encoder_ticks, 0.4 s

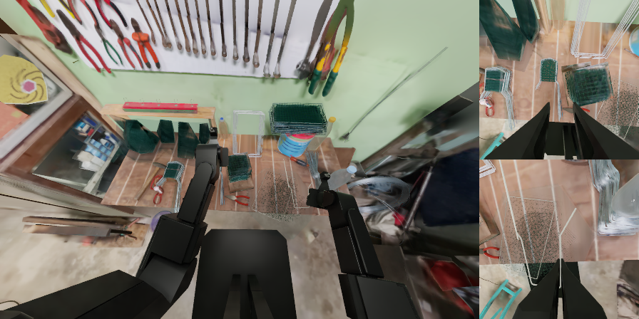R joints 14 8 -9 -95 -19 0 65, 389 -274 110, 31 11 -94, -16 -97 -17, 1. L joints 5 1 -17 99 -4 18 -81, 514 121 224, 41 0 -91, 3 -100 1, 36. Torso joints 0. Base. Camera 218 23 733, 50 1 -86, 1 -100 -1
2209,2137,1950,962,1828,2042,2792,1,2111,2064,1858,3172,2003,2254,1132,36,0,0,0,2048

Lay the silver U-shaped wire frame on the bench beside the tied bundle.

2180,2101,1980,931,1850,2012,2845,0,2141,2080,1821,3140,2005,2298,1125,36,0,0,0,2048
